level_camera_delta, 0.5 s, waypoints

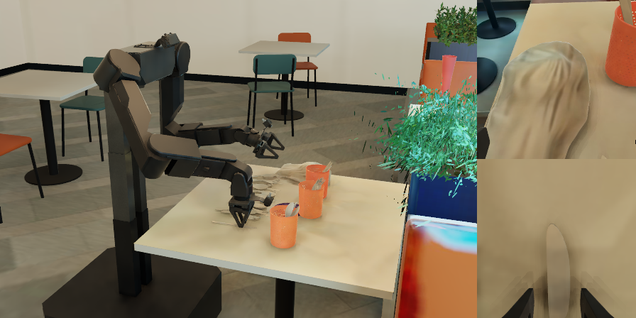R 13 816 1618, 1 100 -1, -28 -1 -96, 31. L 162 716 2045, 88 38 -28, -31 2 -95, 99. Camera 833, 0 34 94, 100 0 0

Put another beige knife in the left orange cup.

R498509499500500501499
